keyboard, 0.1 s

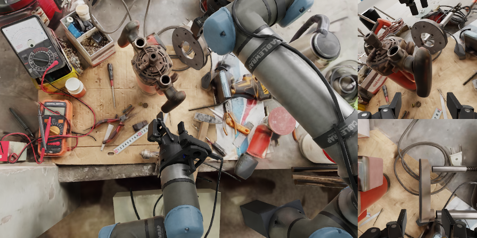R 176 665 388, -13 99 -6, 77 14 62, 55. L 82 685 119, -1 58 82, 86 42 -28, 69. Camera 865, 15 97 17, 99 -15 0

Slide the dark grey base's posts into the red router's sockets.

R> a1 f5 L> f3 w5
